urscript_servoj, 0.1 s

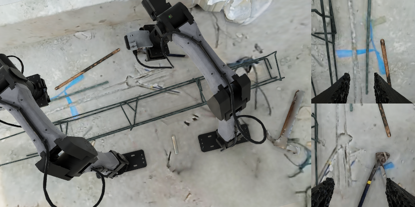R joints 22 117 113 -77 -24 -68, 369 11 165, -2 43 -90, 100 2 -1, 65. L joints 29 106 100 -83 -3 -66, 299 383 161, -1 5 -100, 100 8 -1, 32. Camera 115 39 1004, 8 -2 -100, -24 -97 0
servoj([0.3768, 2.0469, 1.9719, -1.3437, -0.4170, -1.1881]) # right
rq_move(78) # right
servoj([0.4984, 1.8482, 1.7526, -1.4570, -0.0445, -1.1570]) # left
rq_move(167) # left

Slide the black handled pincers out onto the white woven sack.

servoj([0.3631, 2.0280, 1.9686, -1.3948, -0.4214, -1.2008]) # right
rq_move(77) # right
rq_move(166) # left
